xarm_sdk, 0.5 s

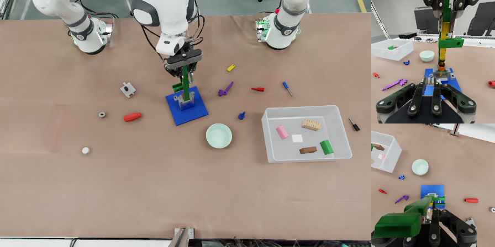R 382 11 245, 24 9 -97, 35 -94 0, 18. L 313 29 115, 83 29 -48, 33 -94 0, 19. Camera 871 50 1022, -35 -4 -94, 0 100 -4
right.set_servo_cartesian([381.9, 11.1, 245.2, -180.0, -14.8, 20.2])
right.set_gripper_position(176)
left.set_servo_cartesian([313.5, 29.4, 115.2, -179.8, -61.0, 19.1])
left.set_gripper_position(184)

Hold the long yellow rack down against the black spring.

right.set_servo_cartesian([381.8, 10.9, 245.1, -180.0, -14.7, 20.2])
right.set_gripper_position(0)
left.set_servo_cartesian([344.4, -3.1, 77.5, -180.6, -65.5, 21.1])
left.set_gripper_position(0)
